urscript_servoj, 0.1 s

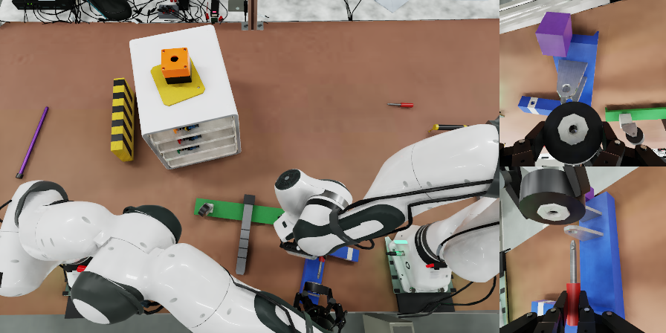R joints 42 9 37 -146 20 124 -94, -23 -201 68, -45 -37 -81, 23 83 -51, 16. L joints -94 54 -34 -77 73 93 50, -125 -169 109, 73 -17 -66, 25 97 2, 64. Camera -98 20 1039, 36 0 -93, -1 -100 -1
servoj([0.7306, 0.1577, 0.6500, -2.5461, 0.3438, 2.1596, -1.6467]) # right
rq_move(210) # right
servoj([-1.6423, 0.9485, -0.5906, -1.3463, 1.2766, 1.6152, 0.8649]) # left
rq_move(72) # left

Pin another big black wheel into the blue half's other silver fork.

servoj([0.7348, 0.1592, 0.6564, -2.5462, 0.3568, 2.1645, -1.6452]) # right
rq_move(254) # right
servoj([-1.6638, 0.9956, -0.5755, -1.3002, 1.2952, 1.6275, 0.8519]) # left
rq_move(186) # left
